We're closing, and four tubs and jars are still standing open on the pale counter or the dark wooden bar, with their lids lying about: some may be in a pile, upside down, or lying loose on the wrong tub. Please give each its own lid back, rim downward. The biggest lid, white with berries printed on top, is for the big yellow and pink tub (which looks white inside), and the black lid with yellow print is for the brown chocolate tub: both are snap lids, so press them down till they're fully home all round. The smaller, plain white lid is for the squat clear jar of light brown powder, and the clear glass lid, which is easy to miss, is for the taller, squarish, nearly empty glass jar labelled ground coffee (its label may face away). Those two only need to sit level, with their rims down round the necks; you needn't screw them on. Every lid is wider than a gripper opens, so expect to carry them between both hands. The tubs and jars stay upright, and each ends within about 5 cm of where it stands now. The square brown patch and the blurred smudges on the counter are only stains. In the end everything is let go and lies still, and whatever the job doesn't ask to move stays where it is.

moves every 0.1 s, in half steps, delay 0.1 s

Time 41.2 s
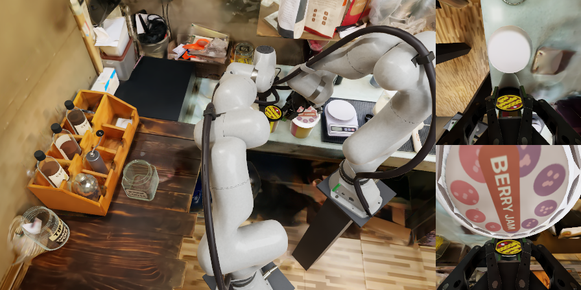C555 R575786498461592505488500401051e630643425 L550782501508600499511500599050e508681392

R480494501499500491500 L509512499501500487500
R485494500498500482500 L510520497498500478500
R485494500498500478500 L512524498497500471500
R487494499498502478500 L513524499497502471500
R491496501499502487500 L517514500498502482500
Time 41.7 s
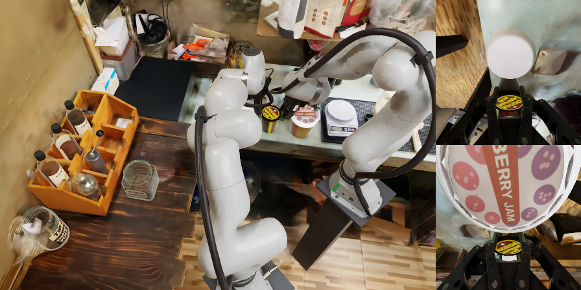C555 R574786498475597504488501401051e629643425 L549785501523597497511500599050e504683392

R489496500 L516512498498500493500
R491498501 L518508498
R491498501 L516504498
R488496502 L514506497
R488496502 L514506497
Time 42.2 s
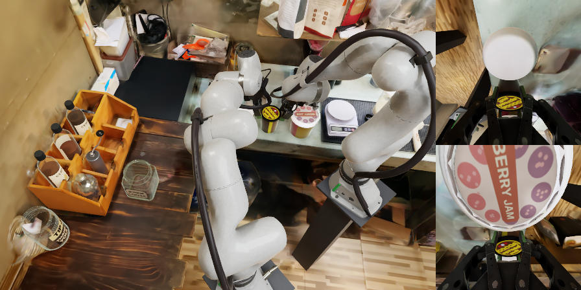C555 R574786498477597504488501401051e629643424 L549786501525597497511500599050e501685393

R488496502 L514506497
R488496502 L514506497
R488496502 L514506497
R488496502 L514506497
R500496500 L503504499
R513498499 L489504500
R519490497 L484496502
R521484495 L480490503
R508476497500498504500 L491480501
R501474498500500506500 L503476499
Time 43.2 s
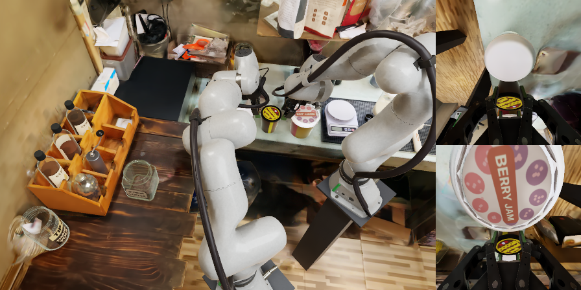C555 R576783497476597504488501401051e631643422 L547783501526596497511500599049e501684392

R482484502 L522488498500500494500
R466492504500500500500 L538502498498500488500
R475510503 L526520500499500491500
R496520505 L503524503
R509522499 L490524503
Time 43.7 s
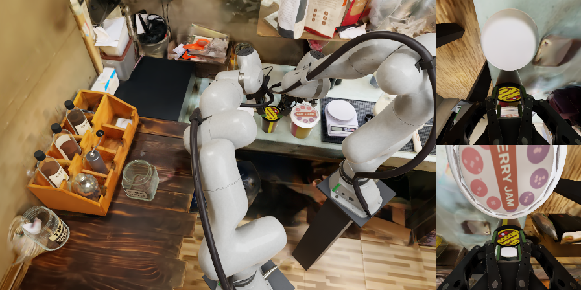C555 R571782498474597503488500401051e630643422 L553782501531595497511500599049e501684392

R506518496 L494530498
R505516493 L495536496
R509518495 L496538494
R509516495 L496538494
R507516494 L496538494
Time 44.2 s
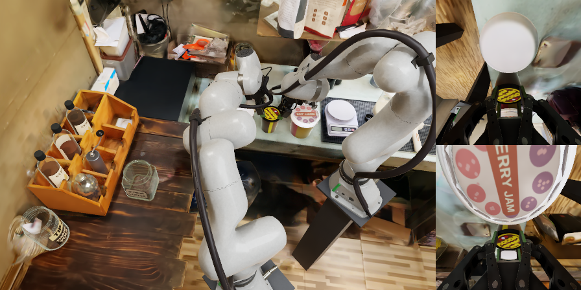C555 R571784498473596504488501401051e629643424 L553783501531595497511499599050e501685392

R509516495 L496538494
R509516495 L496538494
R509516495 L496536494
R509516495 L496536494
R509516495 L496538494
R509516495 L496538494
R505502498 L497520497
R502490501 L498504499
R493468502499498497500 L485482500501510503500
R486448503499496497500 L474460500505520504500
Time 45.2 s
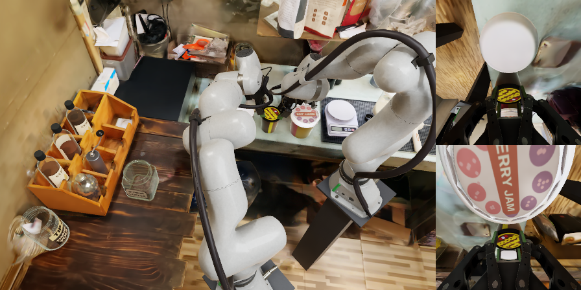C555 R570782499474597504489501401051e630643423 L553783500531595497514499599049e500684392

R466450504499490497500 L447452503510538506500
R452468507501486498500 L429466500513550505500
R440490511500486500500 L422492501513554505500
R441500509501486498500 L424502502515554506500
R441504509499486497500 L430504502515554506500
